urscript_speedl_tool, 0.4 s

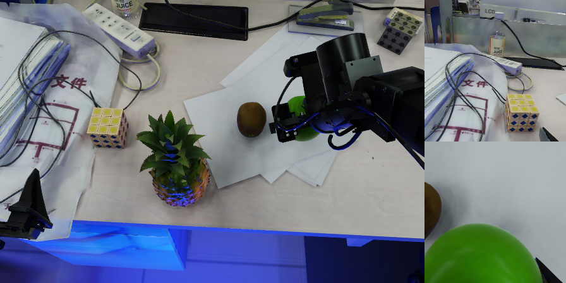R 163 531 337, -13 88 46, 96 0 28, 77. L -294 448 193, 10 7 99, 99 -4 -10, 88. Camera 603, 0 88 48, 100 0 0

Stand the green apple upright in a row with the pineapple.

speedl(in_tool([-0.080, -0.087, -0.042, 0.03, -0.01, -0.06]), a=5) # right
rq_move(39) # right
speedl(in_tool([0.000, 0.000, 0.000, 0.00, 0.00, 0.00]), a=5) # left
rq_move(0) # left
